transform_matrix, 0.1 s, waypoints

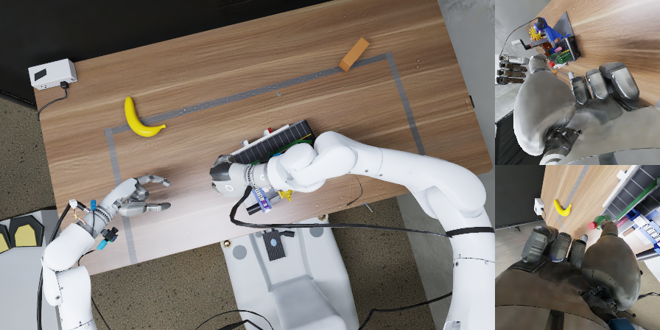R 498 120 229, 59 -1 -81, -4 -100 -2, 41, tips -66 -139 231, -63 -190 231, -28 -145 132, -7 -147 129, 13 -153 122. L 476 305 219, -43 -75 -50, 79 -4 -62, 61, tips -73 133 219, -76 208 220, -33 152 123, -12 154 120, 8 159 113. Camera 404 98 1133, 10 -3 -99, -28 -96 0
right matrix: 0.809 -0.042 0.587 0.498 -0.048 -0.999 -0.005 0.120 0.587 -0.024 -0.810 0.229; gripper: 0.041; thumb: -0.066 -0.139 0.231; index: -0.063 -0.190 0.231; middle: -0.028 -0.145 0.132; ring: -0.007 -0.147 0.129; little: 0.013 -0.153 0.122
left matrix: -0.446 0.786 -0.429 0.476 0.658 -0.038 -0.752 0.305 -0.607 -0.618 -0.500 0.219; gripper: 0.061; thumb: -0.073 0.133 0.219; index: -0.076 0.208 0.220; middle: -0.033 0.152 0.123; ring: -0.012 0.154 0.120; little: 0.008 0.159 0.113

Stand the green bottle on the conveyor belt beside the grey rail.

right matrix: 0.805 -0.050 0.591 0.501 -0.047 -0.999 -0.021 0.081 0.592 -0.011 -0.806 0.275; gripper: 0.044; thumb: -0.065 -0.139 0.231; index: -0.063 -0.189 0.231
left matrix: -0.446 0.785 -0.431 0.476 0.658 -0.039 -0.752 0.305 -0.607 -0.619 -0.499 0.219; gripper: 0.062; thumb: -0.073 0.134 0.219; index: -0.076 0.207 0.220
